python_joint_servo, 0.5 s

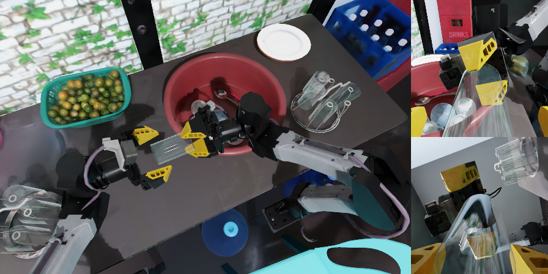R joints 22 76 40 32 -61 104, 267 -47 269, 13 99 -3, -32 1 -95, 54. L joints -24 82 46 35 66 0, 267 26 284, 0 -100 -1, -100 0 1, 94. Camera 41 4 808, 37 -17 -91, -41 -91 0
right.servo_j([0.376, 1.335, 0.691, 0.562, -1.058, 1.817])
right.gripper.move(0.054)
left.servo_j([-0.415, 1.437, 0.802, 0.619, 1.157, -0.006])
left.gripper.move(0.094)

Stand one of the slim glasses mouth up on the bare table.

right.servo_j([0.387, 1.325, 0.727, 0.565, -1.060, 1.823])
right.gripper.move(0.046)
left.servo_j([-0.410, 1.428, 0.794, 0.618, 1.157, -0.005])
